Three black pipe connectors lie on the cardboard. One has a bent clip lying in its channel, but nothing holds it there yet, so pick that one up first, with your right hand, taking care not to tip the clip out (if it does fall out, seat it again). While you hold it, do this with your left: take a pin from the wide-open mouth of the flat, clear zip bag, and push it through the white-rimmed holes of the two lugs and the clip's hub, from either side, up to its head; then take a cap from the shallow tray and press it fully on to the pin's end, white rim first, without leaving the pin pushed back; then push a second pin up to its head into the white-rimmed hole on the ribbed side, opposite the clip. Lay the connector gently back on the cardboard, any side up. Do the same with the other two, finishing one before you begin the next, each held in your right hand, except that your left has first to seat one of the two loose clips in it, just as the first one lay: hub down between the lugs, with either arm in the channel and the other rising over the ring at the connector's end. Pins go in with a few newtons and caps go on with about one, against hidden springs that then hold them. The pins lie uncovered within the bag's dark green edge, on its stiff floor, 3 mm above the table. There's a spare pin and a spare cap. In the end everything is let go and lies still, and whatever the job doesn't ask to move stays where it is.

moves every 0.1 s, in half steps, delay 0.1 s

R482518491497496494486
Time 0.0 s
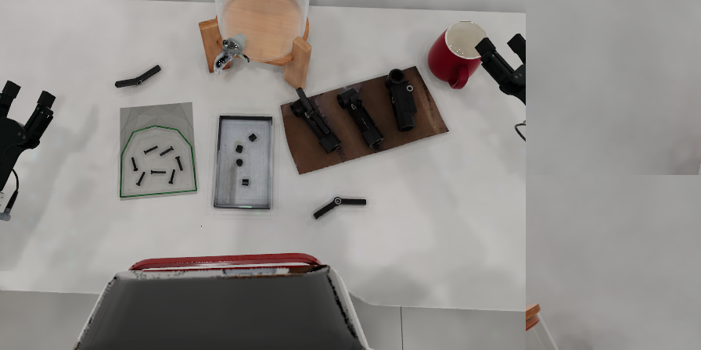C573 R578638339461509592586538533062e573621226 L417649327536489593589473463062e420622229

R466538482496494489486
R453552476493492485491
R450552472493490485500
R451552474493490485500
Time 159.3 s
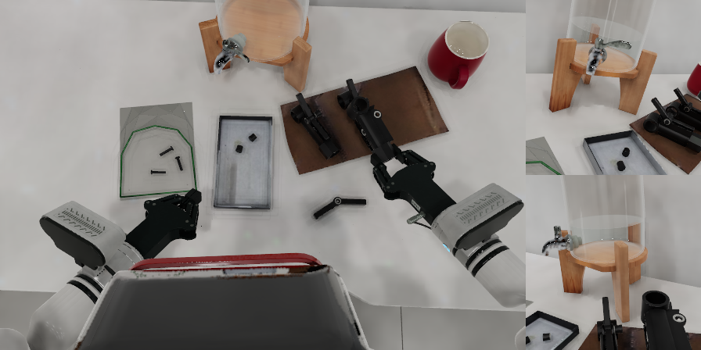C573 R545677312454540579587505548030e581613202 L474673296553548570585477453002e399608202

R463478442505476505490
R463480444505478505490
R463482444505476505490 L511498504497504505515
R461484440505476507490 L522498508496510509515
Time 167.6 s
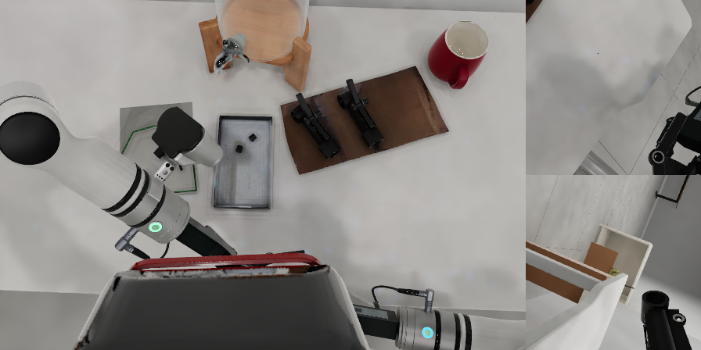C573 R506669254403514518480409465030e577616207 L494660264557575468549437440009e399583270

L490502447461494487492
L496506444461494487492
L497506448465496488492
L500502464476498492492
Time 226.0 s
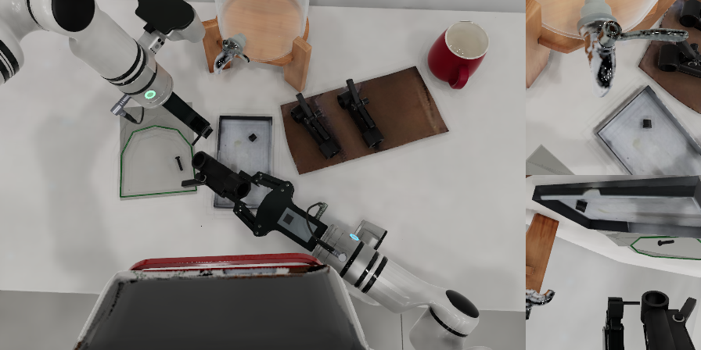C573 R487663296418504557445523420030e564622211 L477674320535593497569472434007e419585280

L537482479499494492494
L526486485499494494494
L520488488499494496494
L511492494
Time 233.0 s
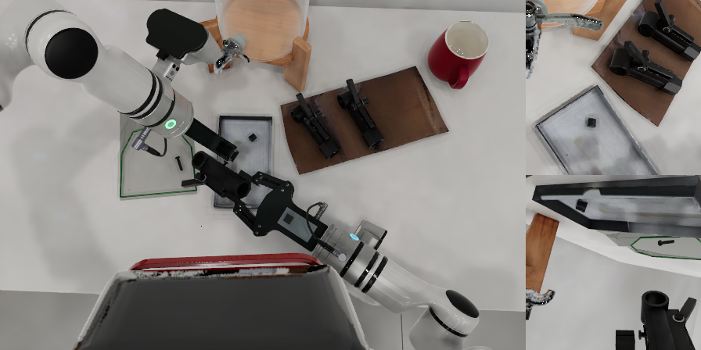C573 R487663297418504557445523420030e564622211 L487669309543590497572464440003e412586277

L488506492
L486506492
L486506488
L486506490
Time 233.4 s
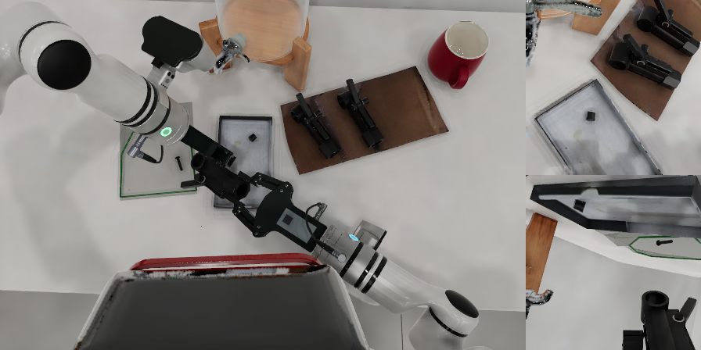C573 R487663296418504557446524419030e564622211 L486669307544590497571463440002e409587275

L489506494
L491506494
R502498502 L491506494
R502498502 L494504499
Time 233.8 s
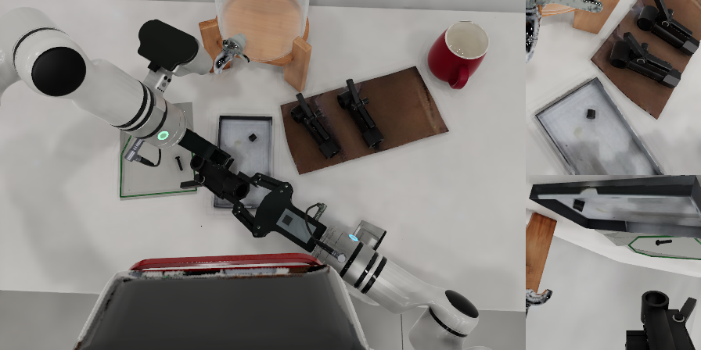C573 R487663296418504557446524419030e564622211 L485670306544590498571463440002e408587274

L497502505
L504500511
L511496514
L512494512
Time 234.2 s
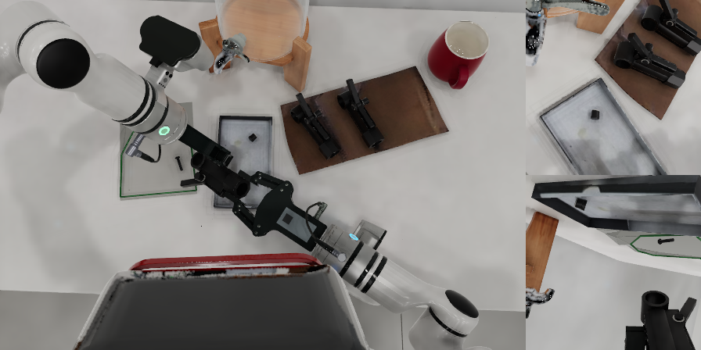C573 R487663297418503557445524420030e564622211 L485670308543590498572464441002e410587275

L512494510
L510496510
L510496512
L510496510
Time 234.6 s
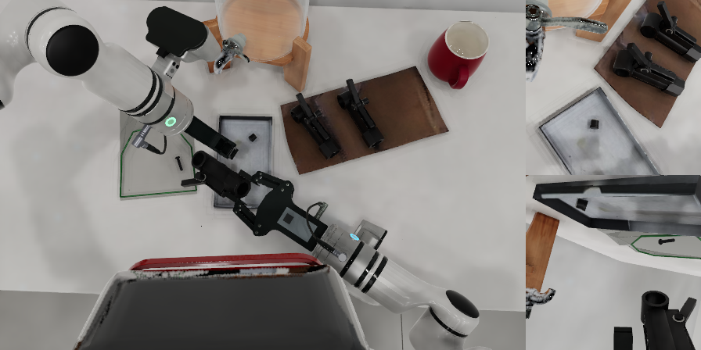C573 R487663297418503557445523420030e564622211 L487669310543590498572464441002e412586277

L510496508
L510496508
L507496507
L504498501
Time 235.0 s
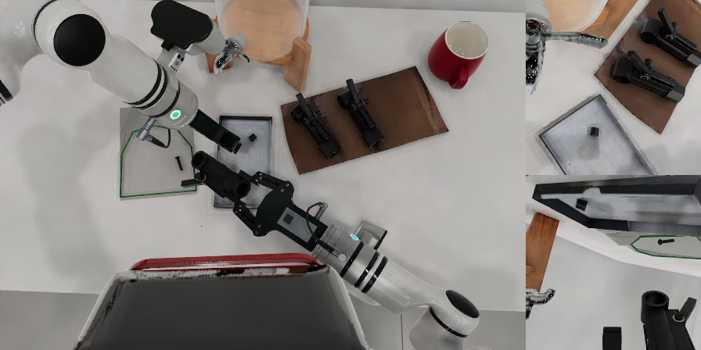C573 R487663296418504557445524420030e564622211 L488668312543590498572464441002e414585278

hold
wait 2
R525502502496506501490
R547504504492512501490
R569506508490516500490
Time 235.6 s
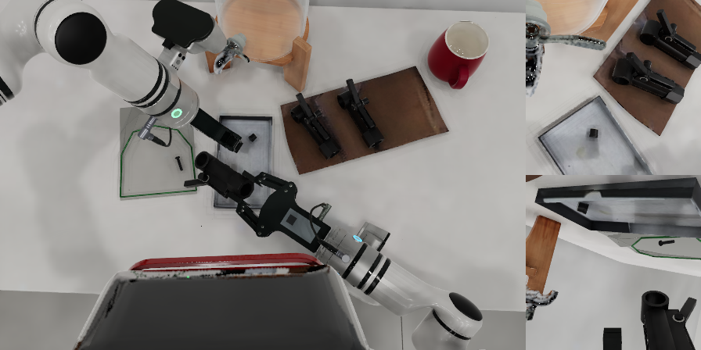C573 R489663296418504558444522420030e564622210 L489668312543590497572464441002e415585278

R575504509488516502490
R575504509488516502490
R572506507490516500490
R575504509490518500490
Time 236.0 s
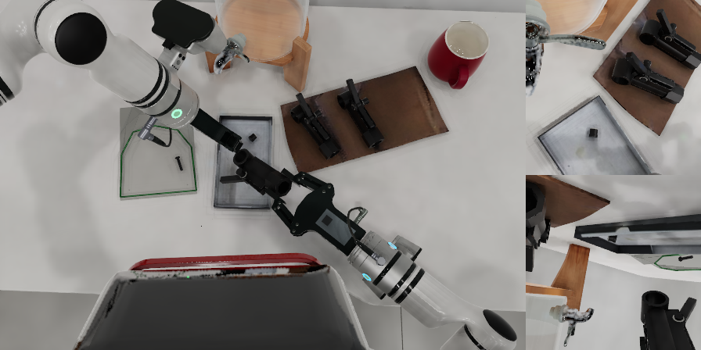C573 R504664298426509567435514426030e569619204 L489668312543590497572464441002e415585278

R573504509490518502490e527482479
R572504507490516502490e527482481
R572506505488516502490
R572504507488516500490
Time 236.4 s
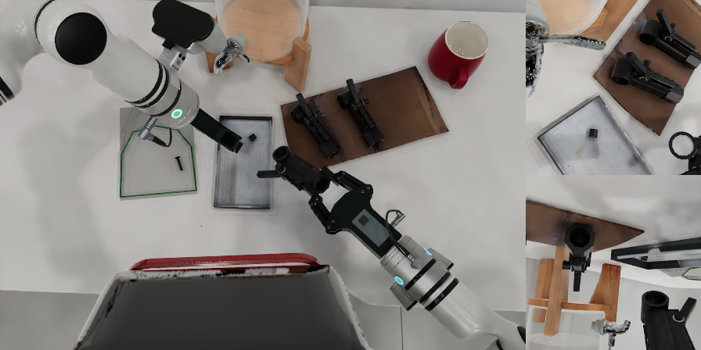C573 R519665299434513574426508433030e573615199 L489668312543590497572464441002e415585278

R572504507490516500490
R574504507490516500490
R572504507490516502490
R562502507492514501490
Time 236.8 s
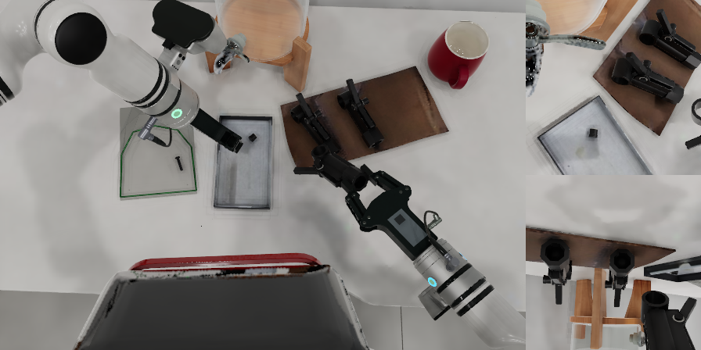C573 R533666300442519579419502441030e577612196 L489668312543590497572464441002e415585278

R552502505492512501490
R529500503472516536490
R511500502452522572490
R496500501448522583490e516494507
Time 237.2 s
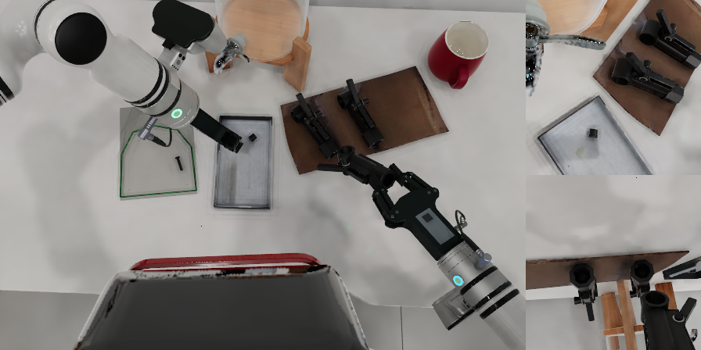C573 R542666301448522582415475453030e580609194 L489668312543590497572464441002e415585278

R498498502448522583490e514496508
R498500502448522583490
R498500502448522583490
R498500500448520583490
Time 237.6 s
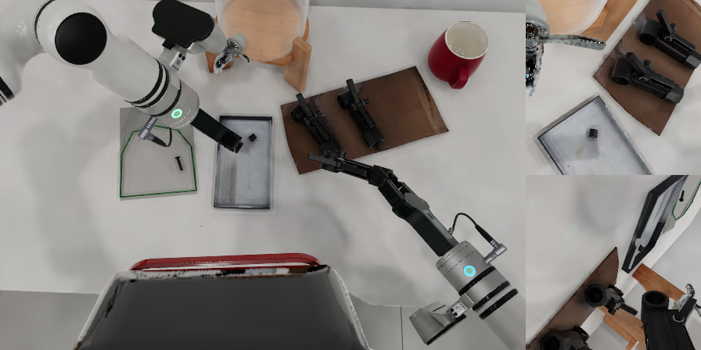C573 R542666301448522583447416489030e584608196 L489668312543590497572464441002e415585278

R500500500448520583490e503500506
R498498500448522583490e494504501
R498498502449524580490
R498498502448522585490
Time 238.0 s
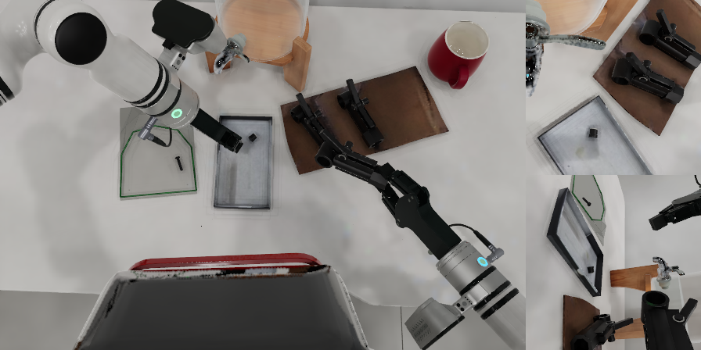C573 R542667301448523582508405531030e586607198 L489668312543590497572464441002e415585278

R500500502446522585490
R498498502446522583490e496504499
R496498501448522583490e487506494
R514510524470520546490
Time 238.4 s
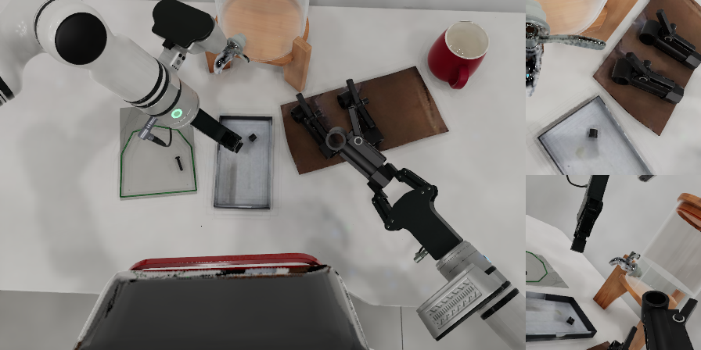C573 R542667301447523582566450557030e588607199 L489668312543590497572464441002e415585278

R528524542484518511490
R534530555488518502490e478522512
R533526559488518502490e472526515
R535530559488520500490
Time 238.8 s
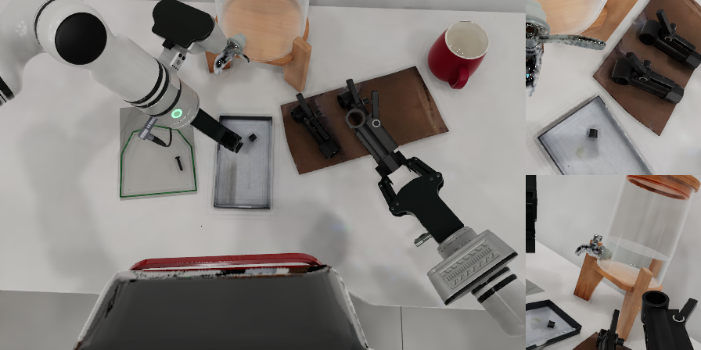C573 R548672308455529585579469552030e586609201 L489668312543590497572464441002e415585278

R521516539494512501490
R521516539494512501490
R532526551488518502490
R535530561488520502490e479522532
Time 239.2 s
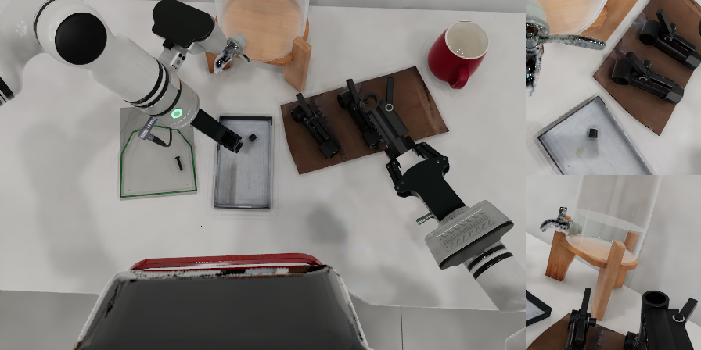C573 R554678317465535587585472546030e583612205 L489668312543590497572464441002e415585278

R521516539494512501490e479518520
R521518539494512501490
R529528548488516502490
R530528554488516502490
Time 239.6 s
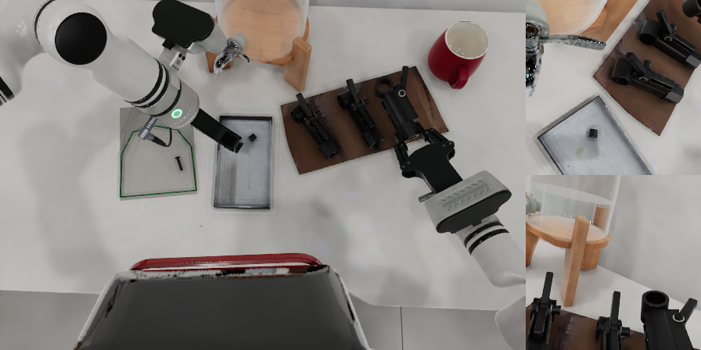C573 R559682324472540587589476539030e581615209 L489668312543590497572464441002e415585278

R515514536494510501490
R511516526496508501490
R510524523496508503490
R510524523496506503490
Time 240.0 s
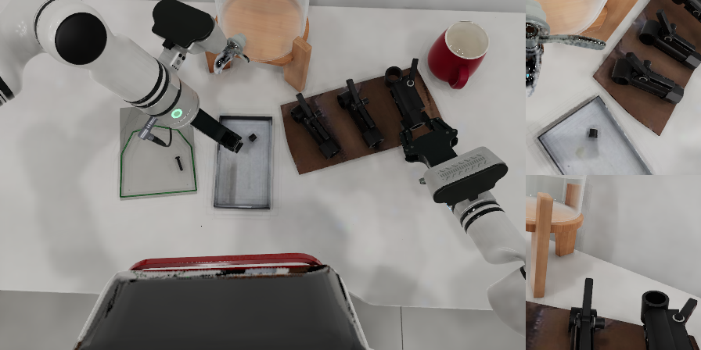C573 R564688332480546587593479532030e580617217 L489668312543590497572464441002e415585278

R503514516
R500510510500502500490e482510511
R497514507e477510508
R494514503
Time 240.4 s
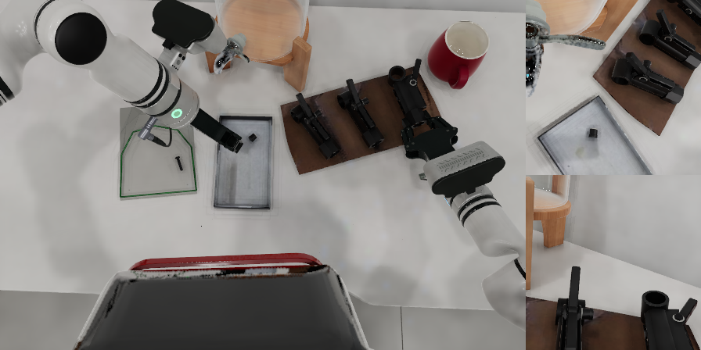C573 R566691334482547586593480530030e578618220 L489668312543590497572464441002e415585278

R497510505
R497510505
R495512505
R494506503
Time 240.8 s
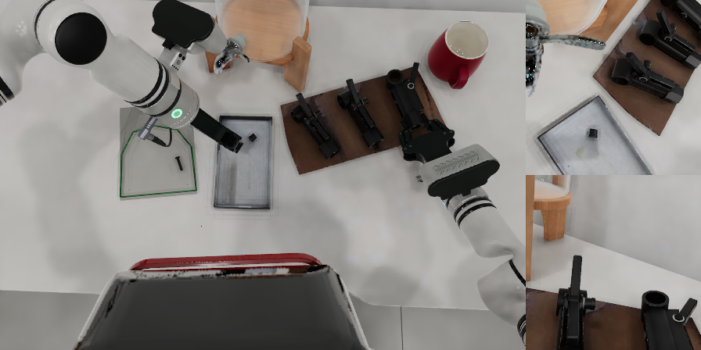C573 R566695334483547586593480530030e576620222 L489668312543590497572464441002e415585278

R496502503
R496502503
R496502503
R496502503
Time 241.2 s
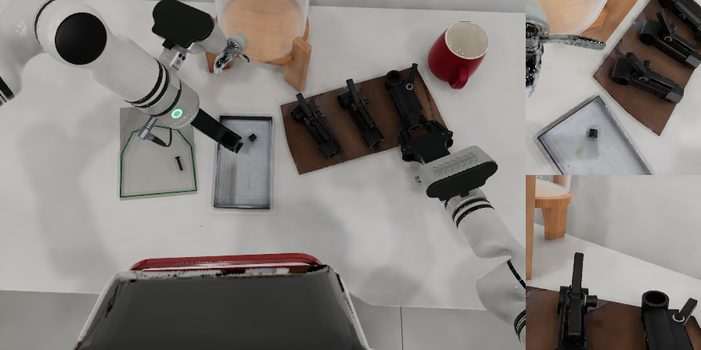C573 R566696334482547587593480530030e575620223 L489668312543590497572464441002e415585278

R496502503
R496502503
hold
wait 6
R498500500500500500515 L484484501500500500538
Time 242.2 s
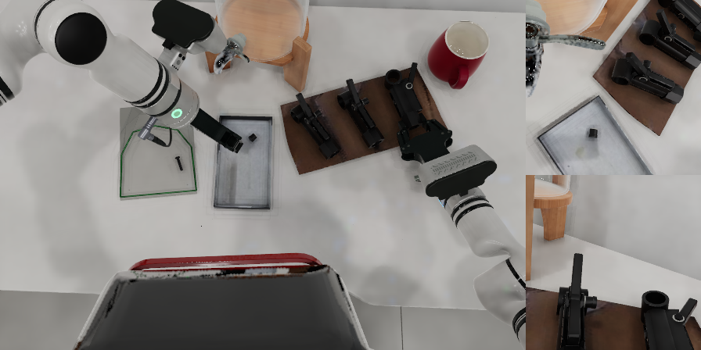C573 R565696335482547587593480530030e574620224 L489668312543590497572464441002e414585278

R498500500500500500515 L469468499500500500538
R498502498500500500513 L458462504500500500526
R495504497 L458466504500500500507
R494498491 L472480503
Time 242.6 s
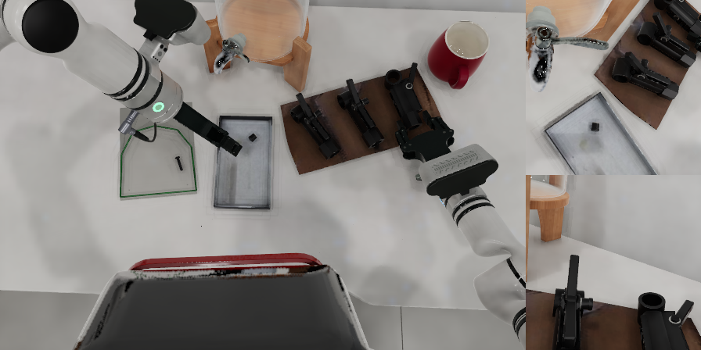C573 R566695335483546587594480529041e575620223 L484662312544590497571463440039e410583277

R495490483 L486494502
R503478473 L496500501
R512472467
R518462462
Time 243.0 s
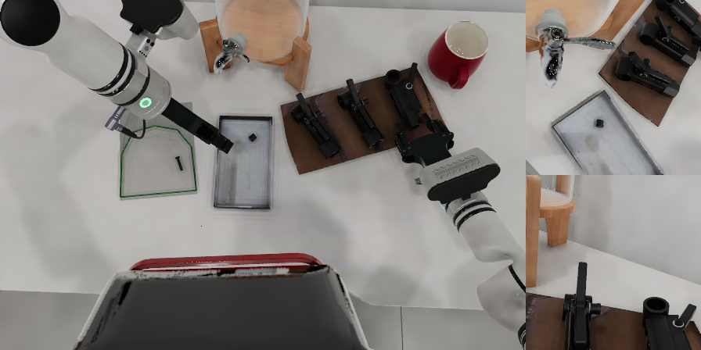C573 R565692332482546587594481529043e576619218 L482661312544590497571463440039e408581277

R523452461
R520470474
R518476478
R516468479
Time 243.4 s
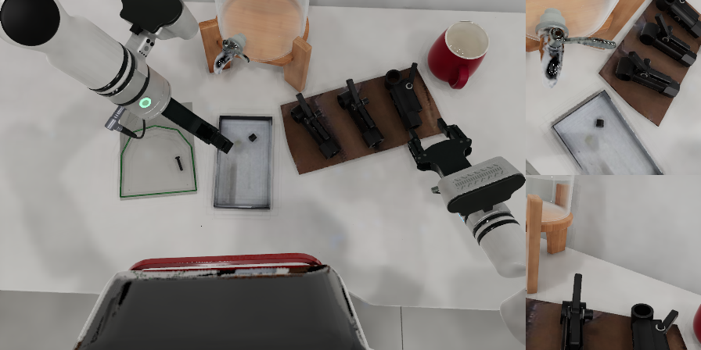C573 R568685326482547587593480530043e582615210 L482661312544590497571463440039e408581277

R521466480
R519476482
R514480485
R508488490
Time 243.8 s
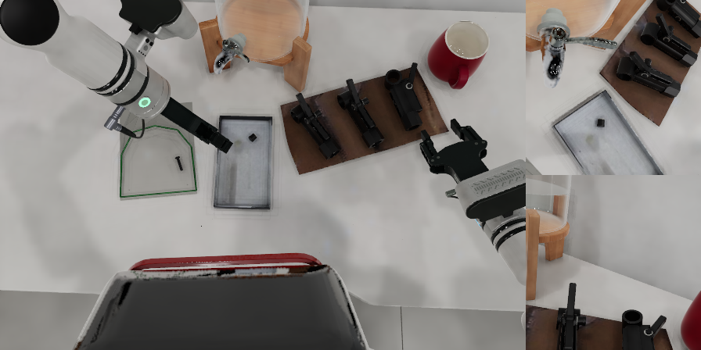C573 R571679324482546587593480530043e586611206 L481661312544590497571463440039e408581277

R506490491
R506490491
R508488490
R508488490
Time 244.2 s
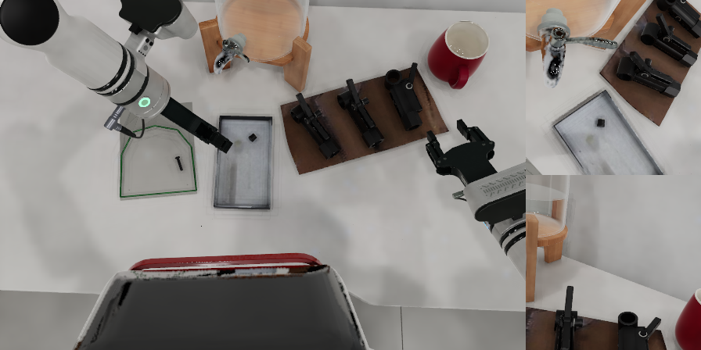C573 R572676322482546587593480530043e589608204 L481661312544590497571463440039e408581277

R508488490
R507492493
R503496495
R501500496
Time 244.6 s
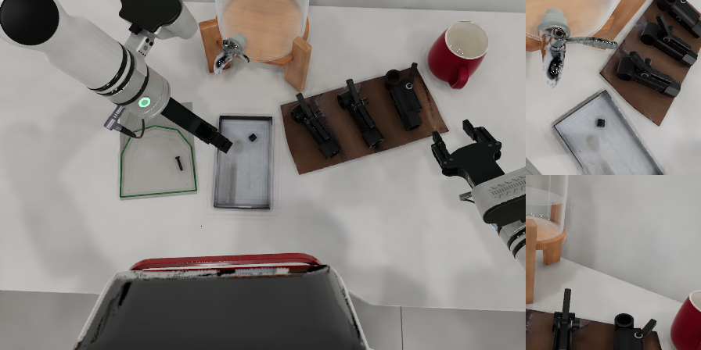C573 R574674321483546587593480530043e590607203 L481661312544590497571463440039e408581277

hold
hold
hold
hold
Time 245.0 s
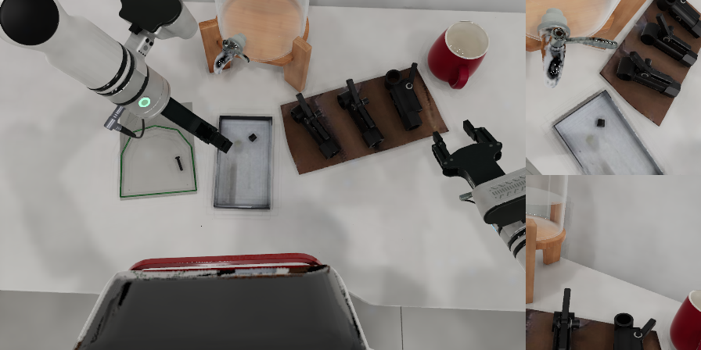C573 R574674321483547587593480529043e590607203 L481661312544590497571463440039e408581277

hold
hold
hold
hold
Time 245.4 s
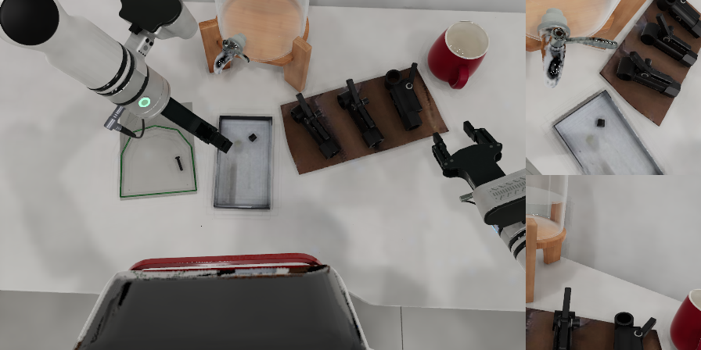C573 R574674321483547587593480530043e590606203 L481661312544590497571463440039e408581277

hold
hold
hold
hold
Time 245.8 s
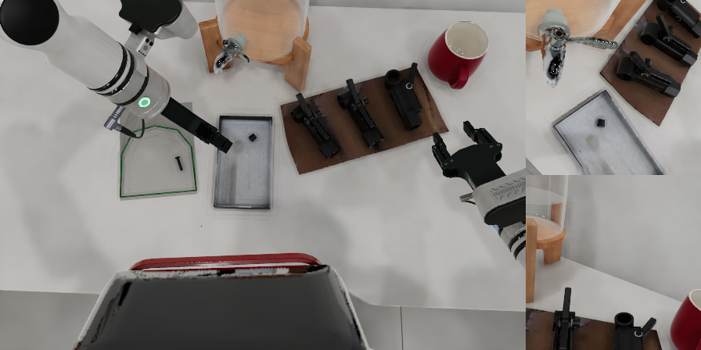C573 R574674321483547587593480530043e590606203 L481661312544590497571463440039e408581277

done
